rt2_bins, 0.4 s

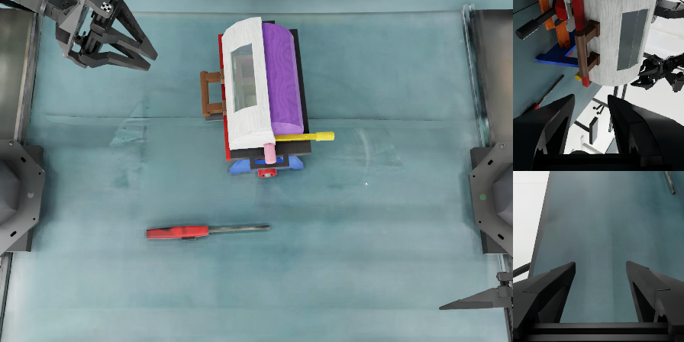R -202 -269 138, 0 89 -46, 100 0 -1, 44. L 171 166 204, -27 -84 -47, 5 -50 86, 29. Camera -155 2 783, 26 0 -97, 1 -100 0

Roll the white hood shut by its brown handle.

1 128 128 128 128 128 128 79 128 128 128 128 128 128 136
